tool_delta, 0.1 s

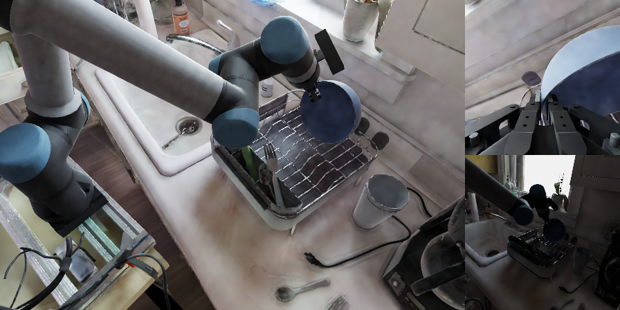R 209 479 594, 43 75 50, 33 38 -86, 6. Camera 683, 0 79 61, 100 0 0

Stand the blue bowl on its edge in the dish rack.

R497502505500501500494
